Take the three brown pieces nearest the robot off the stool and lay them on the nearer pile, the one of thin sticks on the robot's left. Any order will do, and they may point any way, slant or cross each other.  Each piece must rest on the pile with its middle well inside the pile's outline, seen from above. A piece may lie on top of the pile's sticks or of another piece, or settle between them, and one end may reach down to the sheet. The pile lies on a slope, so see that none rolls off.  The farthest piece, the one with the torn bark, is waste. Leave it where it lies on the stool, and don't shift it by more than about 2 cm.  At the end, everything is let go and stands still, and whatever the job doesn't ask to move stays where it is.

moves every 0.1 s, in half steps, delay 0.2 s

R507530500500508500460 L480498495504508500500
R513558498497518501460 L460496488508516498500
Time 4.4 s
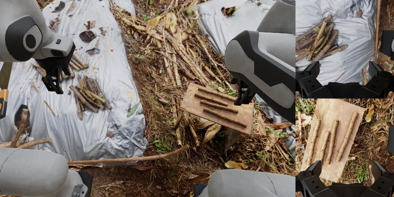C557 R579634342501600500489500401085e565550224 L422637355502600496495496400085e412549240

R521586496497526501460 L440494484513522498500
R517580494496522502461 L447496483511518497500
R518588492496524502471 L444498477514520496500
R516590493496528502481 L443500474515524497500
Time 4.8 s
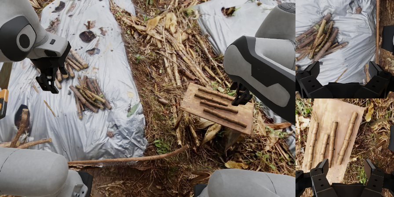C557 R580640342501600499482500402056e565549226 L418636355503600498489498401085e411550238

R517598494498532503491 L435502472518528497500
R513580494499526502500 L450504475515522497500
R508584493498526503500 L450504475515522497500
R506588494498528503500 L447502476515524497500
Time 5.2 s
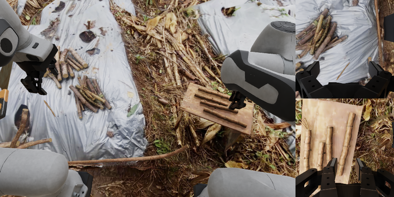C557 R584653341500600497470498405032e565546233 L408634353505600503477504403085e410554232

R505600496498532503500 L440502476517526498500
R503582495498526503500 L452504479514520499500
R500556496498518503500 L447502476515524497500
R498530496499512502500 L445502475517526498500
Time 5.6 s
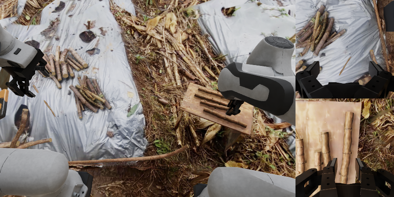C557 R585665341499600497459497409032e566544240 L400634351507599508468510406085e408558226

R496512500502508501500 L442502476518526497500
R496506500502506501500 L458504480514520496500
R497504498 L466504483513518498500
R497506498 L471506486512516500500
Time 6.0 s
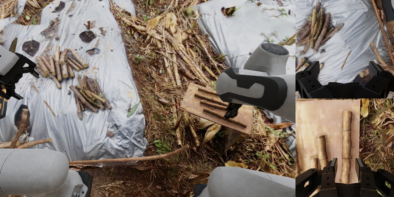C557 R585668341499600496456496410032e566543244 L392633348510599513458517411085e408561222

R497506498 L473506487509516501500
R498506496 L475506488509514501500
R498504496 L478506487509512501500
R499502497 L479506488509512501500
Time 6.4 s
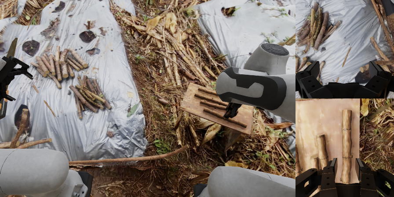C557 R585668341498600496455496411032e566543244 L388632347512598516452520414085e407564219

L479504488507510500500
L481504489507510500500
L483504490507510500500
L488504493506508501500
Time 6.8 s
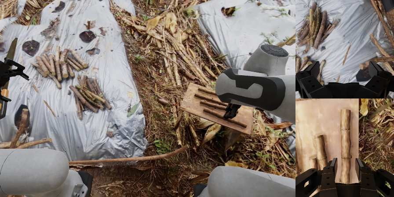C557 R585668341498600496454496411032e566543244 L385632346513598518449522417085e407565218

L492504493504504500500
L496504495
L496504495
L496504495
